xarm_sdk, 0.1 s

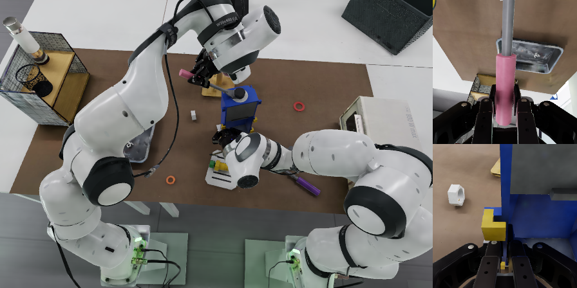R 474 1 80, 82 26 -51, 31 -95 1, 7. L 503 115 371, 14 60 -79, -99 1 -17, 24. Camera -40 12 1045, 41 1 -91, 6 -100 1
right.set_servo_cartesian([473.7, 0.8, 80.2, 179.4, -59.6, 18.3])
right.set_gripper_position(64)
left.set_servo_cartesian([503.1, 115.2, 371.5, -168.0, 36.1, -83.3])
left.set_gripper_position(229)

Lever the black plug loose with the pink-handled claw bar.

right.set_servo_cartesian([475.0, -0.1, 81.1, 179.5, -59.7, 18.2])
right.set_gripper_position(5)
left.set_servo_cartesian([505.3, 165.0, 391.3, -167.6, 36.8, -83.3])
left.set_gripper_position(0)
